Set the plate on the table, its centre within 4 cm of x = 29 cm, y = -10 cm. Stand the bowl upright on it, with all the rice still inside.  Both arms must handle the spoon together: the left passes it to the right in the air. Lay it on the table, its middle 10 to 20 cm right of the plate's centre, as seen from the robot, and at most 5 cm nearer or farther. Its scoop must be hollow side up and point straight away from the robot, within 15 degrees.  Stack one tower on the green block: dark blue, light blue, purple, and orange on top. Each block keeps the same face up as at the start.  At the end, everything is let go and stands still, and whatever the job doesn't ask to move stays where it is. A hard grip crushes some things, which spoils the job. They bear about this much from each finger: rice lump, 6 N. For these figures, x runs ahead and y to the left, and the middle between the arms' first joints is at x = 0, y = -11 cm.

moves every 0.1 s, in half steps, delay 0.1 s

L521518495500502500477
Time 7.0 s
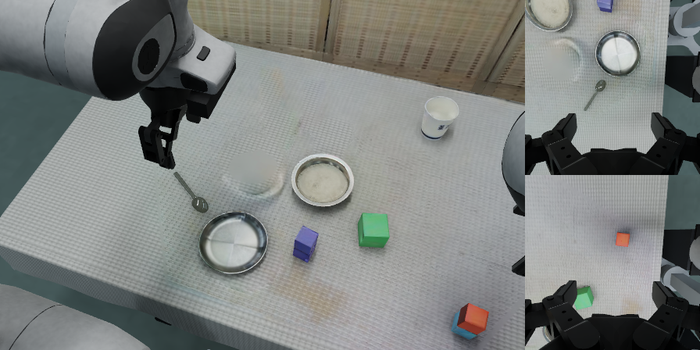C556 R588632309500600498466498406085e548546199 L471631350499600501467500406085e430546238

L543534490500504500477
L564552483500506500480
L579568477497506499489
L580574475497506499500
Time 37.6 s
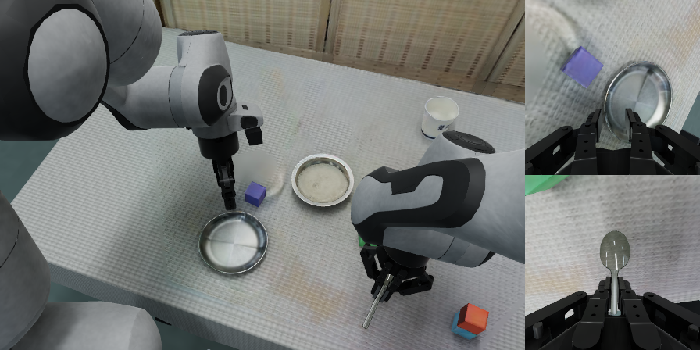C556 R555690310483594469586499450007e561541252 L485690358511590458518457412028e448547308

R517510494501478502493 L492508501493504504500
R514510497501482502493 L492508501493504504500
R511512501501482504493 L492508501493504504500
R510514503501480504493 L492508501494504502500
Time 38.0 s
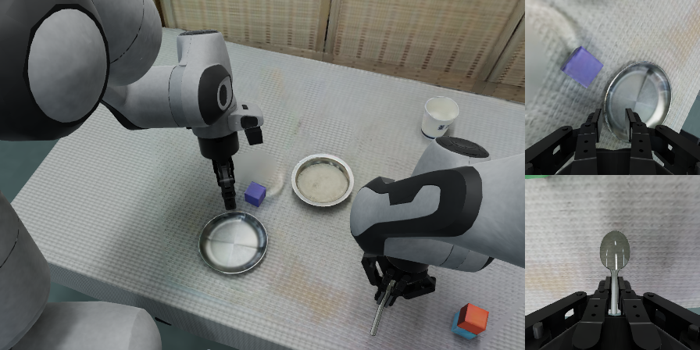C556 R557692308487594468591498459007e561541253 L485690358511590458519457412028e448547308

R508514504501480504493 L492508501494504502500
R506508504501486504493 L492508501494504502500
R504504505501492502493 L492508501494504502500
R504498505 L494508500494504502500
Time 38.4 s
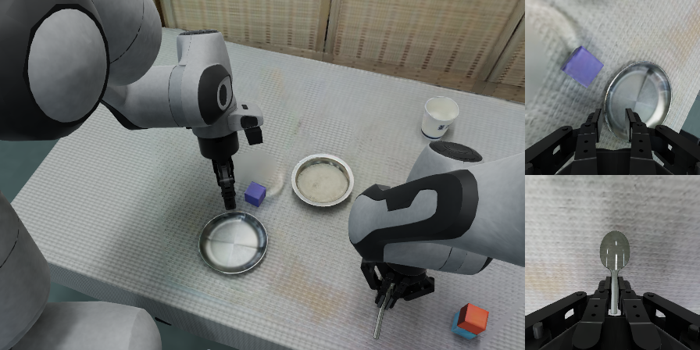C556 R558694308489594467594499466007e562542256 L485690358511590458519457412028e448547308

R503494508 L494508500494504502500
R503494508 L496508501494504502500
R503492508 L498506501
R503492508 L499504503
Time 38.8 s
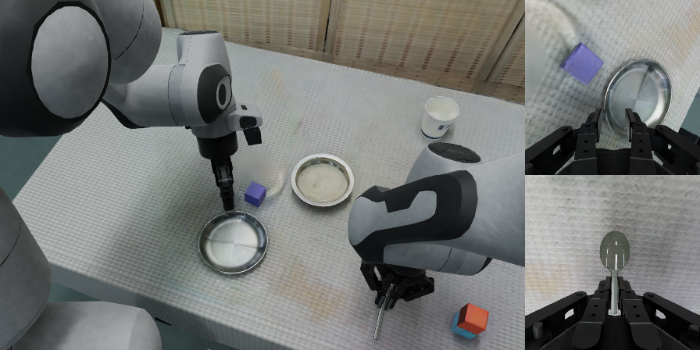C556 R558695308490594467594499467007e562542256 L484690358510589457518455412028e448547309

R503492508
R503492508
R503492508
R503492508 L498504501
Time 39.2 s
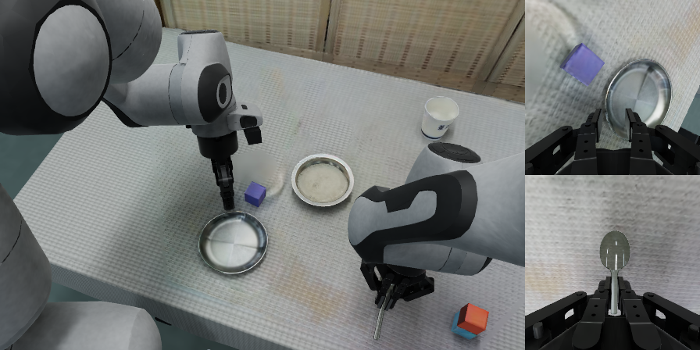C556 R558695308490594467594499467007e562542256 L484690358510589456518455413028e448547309

R502494506
R502494506
R503494501
R502496499
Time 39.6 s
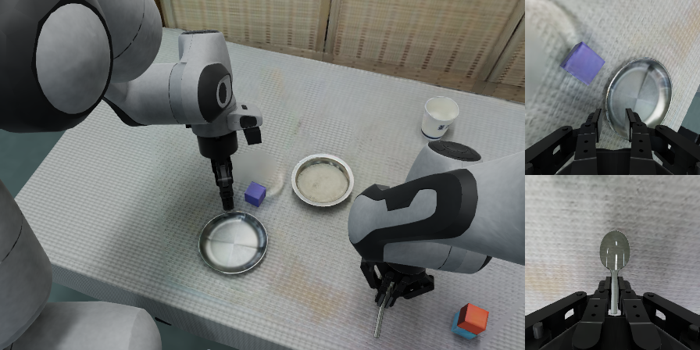C556 R558694309490594468595499468007e562542256 L484691359510589455517454413028e448548310

R502496499
R502496499
R502496499
R502496499
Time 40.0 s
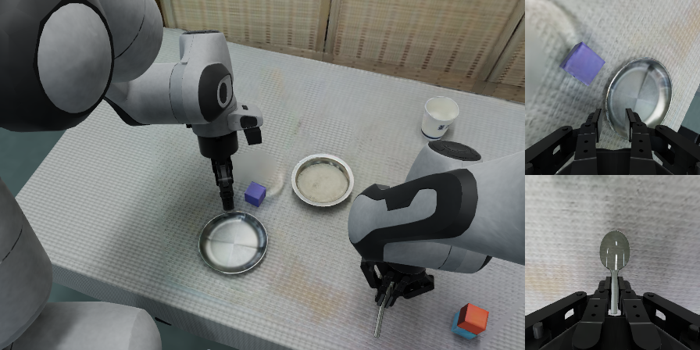C556 R558694309490594468595499468007e562542256 L484691359509589455517454413028e448548310

R502496499
R502496499
R502496499
R501496497
R501496497
R501496497
R501496497
R499508498500502500493
R497520499504502499493
R497528499506502498493
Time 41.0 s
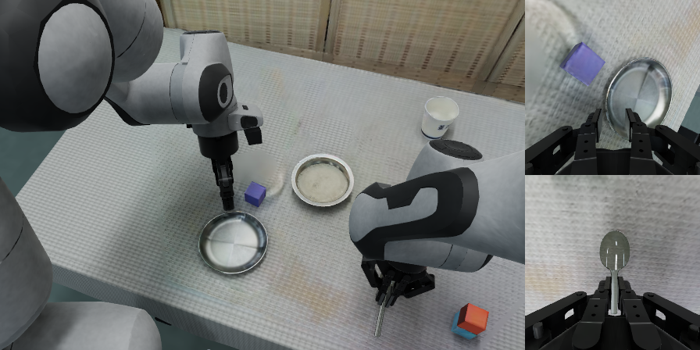C556 R558694309489594468595500468007e562542257 L484691359509589455517454413028e448548310

R497538499506504498493
R497536497
R496530495
R497522497504502499523
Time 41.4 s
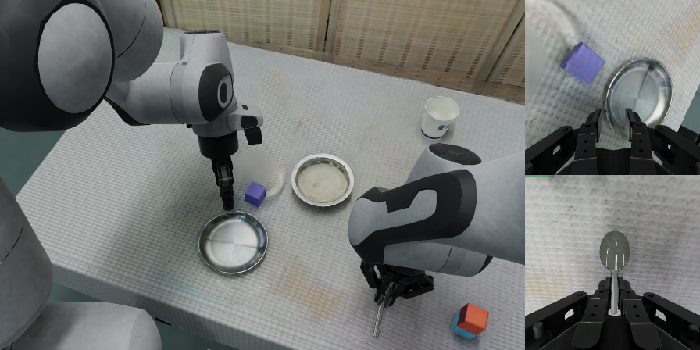C556 R558696309489594469594500467007e563542258 L484691359509589455517454413028e448548310

R497516499504502499523
R499514498504502499523
R499512498504502499513
R502486499
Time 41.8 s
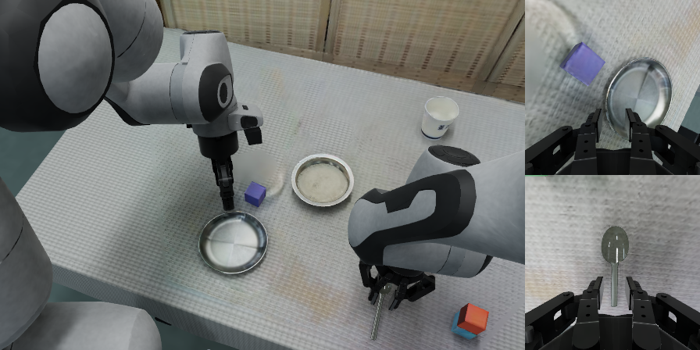C556 R558697309489594469594500467028e563542258 L484691359509589455517454413028e448548310

R503458501
R537436492502506499532
R568418481500508500532
R588422474498510501529
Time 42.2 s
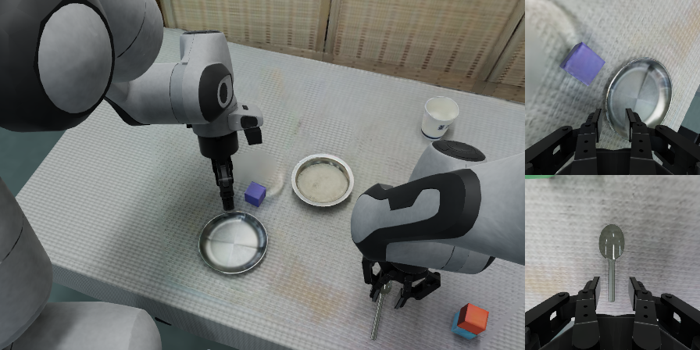C556 R560693309490594469594500467038e562541255 L484691359509589455517454413028e448548310

R593434470499512503519
R585450471499510503510
R583458470496508501500
R583462470496508499500
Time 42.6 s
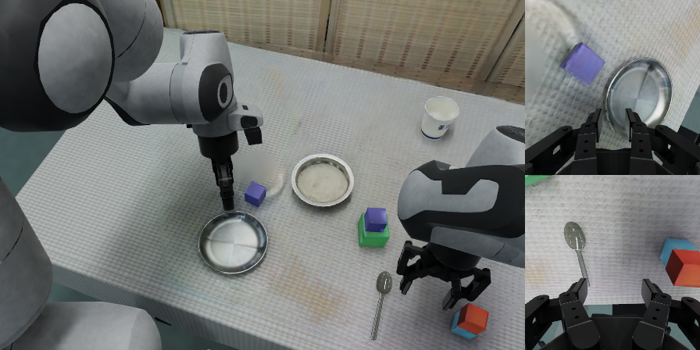C556 R574683306486594469592501461062e561539244 L484691359509589455517454413028e448548310

R580462473496506499500
R578470476496506499500
R571476480496506499500
R562484483
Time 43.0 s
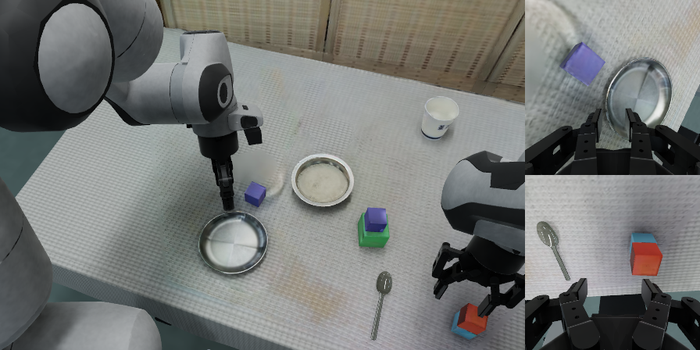C556 R586677302484593467590501457062e562539241 L484691359509589455517454413028e448548310

R550490485
R539494489497502499500
R523504492
R513514496
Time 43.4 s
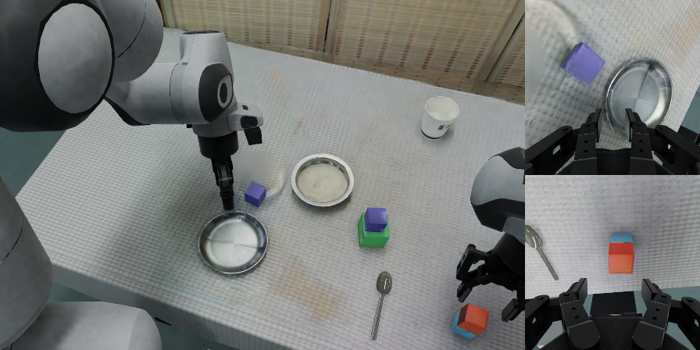C556 R593675300483593467589501455062e563539240 L484691359509589455517454413028e448548310

R508520497
R506526498
R506532498
R508536499
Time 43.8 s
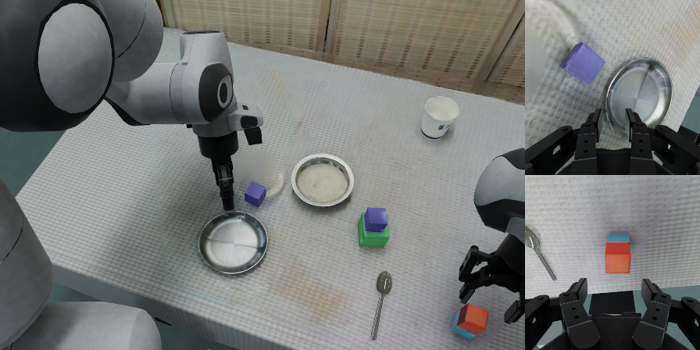C556 R594676300482593466589501455062e563539241 L484691359509589455517454413028e448548310

R509534501
R510528503
R510524503
R508520504
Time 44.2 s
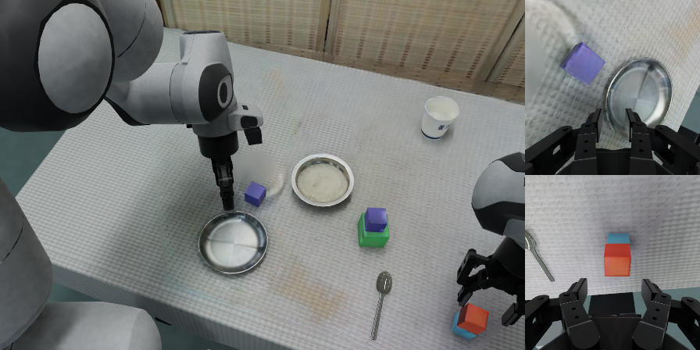C556 R594678299482592466589501455062e565539242 L484691359509589455517454413028e448548310

R508518504
R508516504
R508516504
R508516504
R508516504
R508516504
R507516502
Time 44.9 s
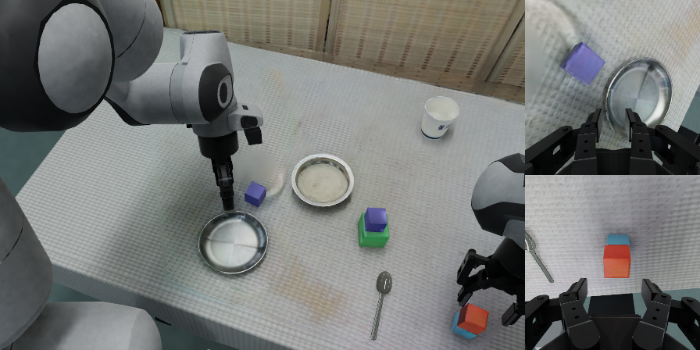C556 R594679300482592466589500455062e565539243 L484691359509589455517454413028e448548310

R504512501
R502508499
hold
hold
